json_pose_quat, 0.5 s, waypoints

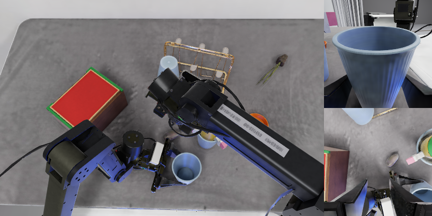R 298 -9 215, 34 17 -92, -44 -84 -32, 33. L 186 -51 47, -25 -96 -14, -97 25 1, 69. Camera 1 -6 864, 44 3 -90, 2 -100 -3
{"right": {"position": [0.298, -0.009, 0.215], "rotation": [0.130, -0.948, 0.253, -0.143], "gripper": 0.033}, "left": {"position": [0.186, -0.051, 0.047], "rotation": [0.521, 0.467, -0.594, 0.398], "gripper": 0.069}}

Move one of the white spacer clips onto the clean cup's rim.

{"right": {"position": [0.308, -0.038, 0.200], "rotation": [0.077, -0.841, 0.534, -0.045], "gripper": 0.032}, "left": {"gripper": 0.028}}
